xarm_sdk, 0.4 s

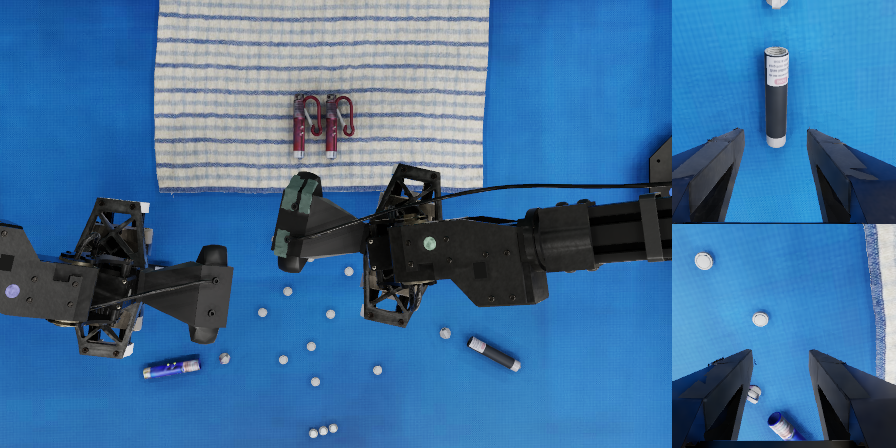R -45 -85 47, 1 -1 -100, 97 -23 1, 29. L -69 199 37, 1 3 -100, -99 13 -1, 33. Camera -20 -14 860, 0 -1 -100, -2 -100 1
right.set_servo_cartesian([-44.8, -84.8, 46.7, 179.5, 0.4, 76.4])
right.set_gripper_position(418)
left.set_servo_cartesian([-69.4, 199.0, 37.3, -179.5, 1.9, -97.6])
left.set_gripper_position(475)

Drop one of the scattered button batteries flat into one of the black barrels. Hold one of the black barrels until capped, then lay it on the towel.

right.set_servo_cartesian([-49.5, -76.3, 43.4, 179.4, 0.6, 75.7])
right.set_gripper_position(411)
left.set_servo_cartesian([-71.0, 195.8, 43.1, -179.9, 0.9, -97.9])
left.set_gripper_position(461)
